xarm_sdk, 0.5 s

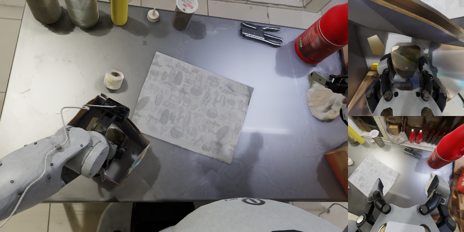R 456 -346 279, 79 22 -58, 25 -97 -3, 120. L 285 226 51, 21 -25 -95, -48 -87 12, 60. Camera 150 207 867, 26 -19 -94, -3 -98 19
right.set_servo_cartesian([456.0, -345.9, 279.0, -177.0, -54.7, 12.0])
right.set_gripper_position(850)
left.set_servo_cartesian([284.6, 226.5, 50.9, 172.8, -17.7, -26.5])
left.set_gripper_position(422)

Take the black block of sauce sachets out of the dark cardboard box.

left.set_servo_cartesian([295.4, 238.2, 161.1, 173.3, -17.8, -26.6])
left.set_gripper_position(375)
